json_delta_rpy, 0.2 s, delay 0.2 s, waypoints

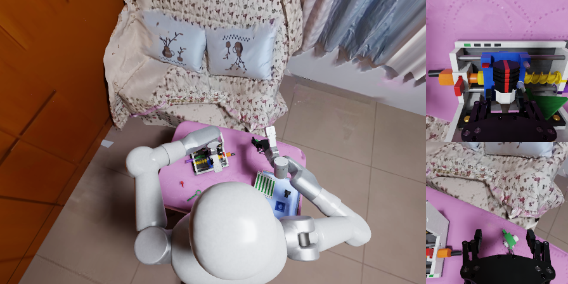R 467 -236 228, 82 10 -57, 13 -99 1, 69. L 431 27 100, -3 -1 -100, -20 98 0, 37. Camera 46 33 1262, 37 -1 -93, -7 -100 -2

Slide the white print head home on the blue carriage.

{"right": {"position": {"x": 0.2, "y": -0.7, "z": 0.3}, "rotation": {"roll": -0.1, "pitch": 0.2, "yaw": -0.2}, "grip": 1.00}, "left": {"position": {"x": -0.4, "y": 0.8, "z": 1.5}, "rotation": {"roll": 2.9, "pitch": -13.5, "yaw": -0.4}, "grip": 0.43}}
